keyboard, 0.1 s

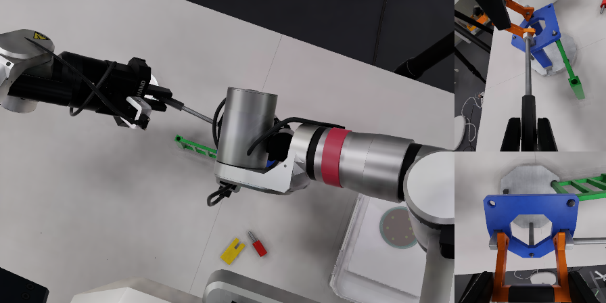R 54 907 185, 12 96 25, -89 0 46, 74. L -121 947 246, 83 55 -5, -38 50 -78, 16. Camera 1067, 0 99 16, 100 0 0

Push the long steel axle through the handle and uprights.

R> x40 L> d1 s1 x16
